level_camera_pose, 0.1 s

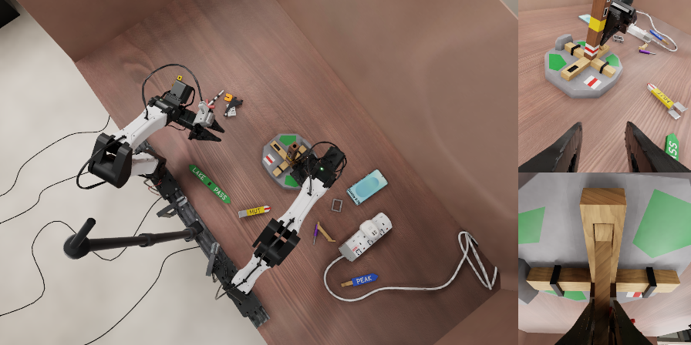R 131 1327 224, -33 87 36, -74 0 -67, 9. L -132 1251 312, 86 36 -37, -29 -25 -92, 33. Camera 1406, 0 99 15, 100 0 0
R533832306467587536426500433009 L467813328586536463471475408033

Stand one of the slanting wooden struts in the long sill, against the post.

R533831306467587537426500433000
